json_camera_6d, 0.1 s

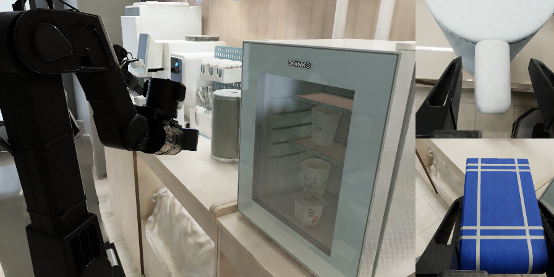R -60 5 731, 19 5 98, 98 7 -19, 52. L -245 -169 1264, 64 51 57, 51 27 -82, 54. Camera 494, 1 -94 -33
{"right": {"position": [-0.060, 0.005, 0.731], "rotation": [0.083, -0.996, 0.033, 0.978, 0.075, -0.194], "gripper": 0.052}, "left": {"position": [-0.245, -0.169, 1.264], "rotation": [0.570, -0.817, 0.084, 0.509, 0.272, -0.817], "gripper": 0.054}}

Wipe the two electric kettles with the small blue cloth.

{"right": {"position": [-0.060, 0.005, 0.731], "rotation": [0.083, -0.996, 0.033, 0.978, 0.075, -0.194], "gripper": 0.011}, "left": {"position": [-0.228, -0.192, 1.247], "rotation": [0.537, -0.843, 0.041, 0.530, 0.299, -0.793], "gripper": 0.055}}
